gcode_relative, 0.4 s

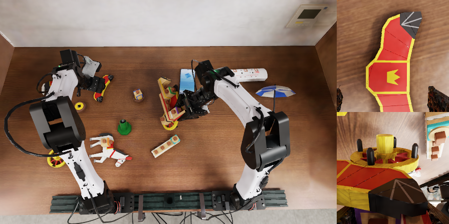R 317 -27 132, -21 65 -73, -96 -27 4, 47. L 504 343 50, 38 -13 -91, -31 -95 0, 80. Camera 14 29 860, 39 -2 -92, -2 -100 1

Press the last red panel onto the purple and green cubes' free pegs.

T1 G91 G1 X0.0 Y0.0 Z0.0 A0.0 B0.0 C0.0 S1.3
T2 G91 G1 X5.1 Y-2.1 Z-15.1 A0.0 B0.0 C0.0 S80.4
